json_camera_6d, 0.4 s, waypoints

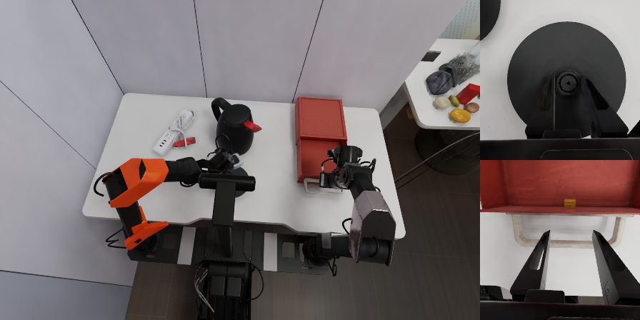R 323 81 956, 1 14 99, 100 7 -2, 44. L -32 72 985, 44 14 89, 54 75 -39, 28. Camera 961, 2 -47 -88
{"right": {"position": [0.323, 0.081, 0.956], "rotation": [0.077, -0.988, 0.138, 0.997, 0.074, -0.024], "gripper": 0.044}, "left": {"position": [-0.032, 0.072, 0.985], "rotation": [0.722, -0.645, -0.252, 0.536, 0.751, -0.386], "gripper": 0.028}}

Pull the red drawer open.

{"right": {"position": [0.323, 0.081, 0.956], "rotation": [0.077, -0.987, 0.138, 0.997, 0.074, -0.024], "gripper": 0.045}, "left": {"position": [0.086, 0.097, 0.983], "rotation": [0.771, -0.532, -0.350, 0.376, 0.823, -0.425], "gripper": 0.000}}
